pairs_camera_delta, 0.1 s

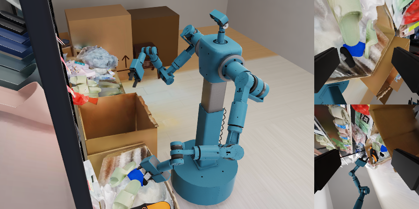R -169 -153 1908, -24 83 -51, 26 56 79, 71. L -71 371 1490, -56 36 75, -65 -75 -12, 72. Base. Camera 1992, 0 -83 -56

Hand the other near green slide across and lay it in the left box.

done
